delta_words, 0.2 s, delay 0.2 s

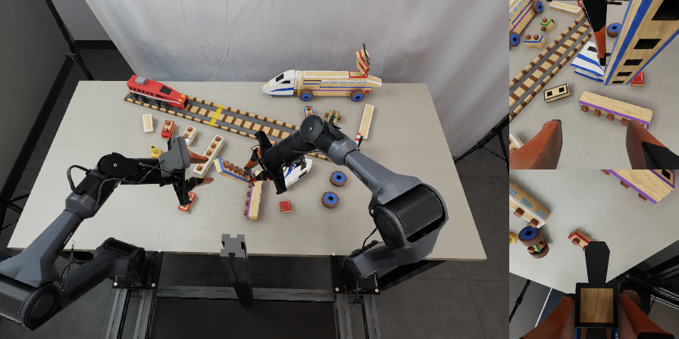R -18 704 398, -66 75 -4, 32 24 -91, 31. L -135 664 385, 75 57 33, 26 21 -94, 48. Camera 903, -1 86 50, 100 2 0

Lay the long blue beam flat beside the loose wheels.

R up 27 near 12 tipnear 2 cw 6 tipleft 11 close 13 L right 36 up 18 near 7 tipaway 2 cw 12 tipright 3 close 1
